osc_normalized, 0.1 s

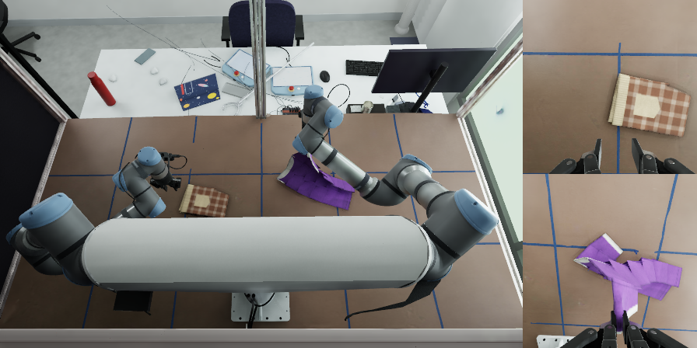R 567 -229 296, -30 -2 -95, 4 -100 1, 12. L 424 416 218, 0 0 -100, -1 -100 0, 44. Camera -163 -26 1544, 44 1 -90, -1 -100 -2

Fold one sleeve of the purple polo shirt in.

[0.019, -0.090, 0.125, -0.003, 0.027, 0.030, 1.00, 0.000, 0.000, 0.000, 0.000, 0.000, 0.000, 0.00]
